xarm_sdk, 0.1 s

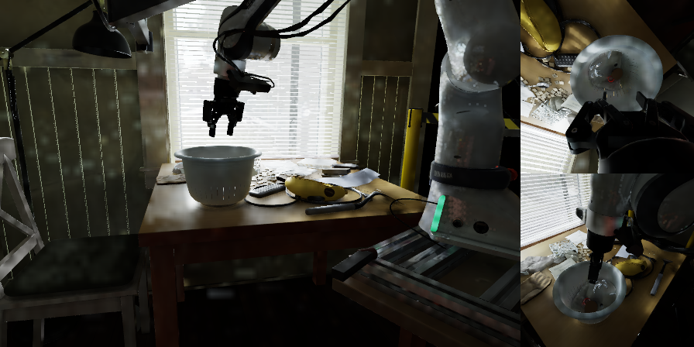R 591 204 216, 18 5 -98, -19 98 2, 70. Camera -257 727 322, 76 -61 -22, -62 -78 1
arm.set_servo_cartesian([591.3, 203.7, 215.7, 178.8, 10.5, -169.4])
arm.set_gripper_position(682)

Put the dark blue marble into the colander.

arm.set_servo_cartesian([591.2, 198.7, 241.1, 180.6, 10.2, -170.1])
arm.set_gripper_position(677)
